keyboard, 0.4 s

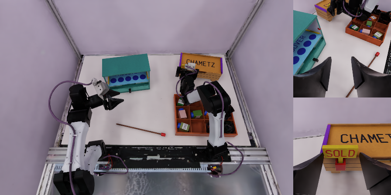R 242 834 686, 19 -7 98, 98 -1 -19, 79. L -152 692 396, 87 14 47, 48 -1 -88, 43. Camera 954, -2 87 49, 100 2 0

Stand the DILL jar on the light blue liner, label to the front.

R> a2 r4 s13
